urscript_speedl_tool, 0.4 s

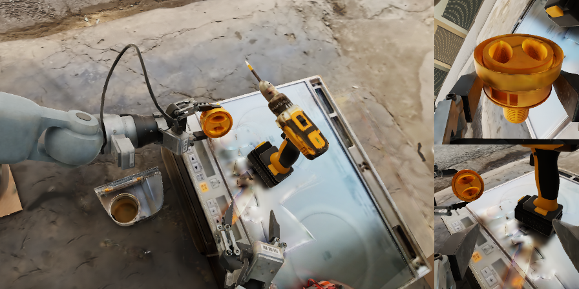R 170 520 90, 22 38 90, 97 -1 -23, 75. L 115 587 300, 92 19 33, 3 82 -57, 62. Camera 863, 18 91 37, 98 -20 0

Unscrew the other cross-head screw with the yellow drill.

speedl(in_tool([0.000, 0.000, 0.000, 0.00, 0.00, 0.00]), a=5) # right
rq_move(65) # right
speedl(in_tool([-0.012, 0.024, -0.070, 0.17, -0.11, -1.67]), a=5) # left
rq_move(202) # left
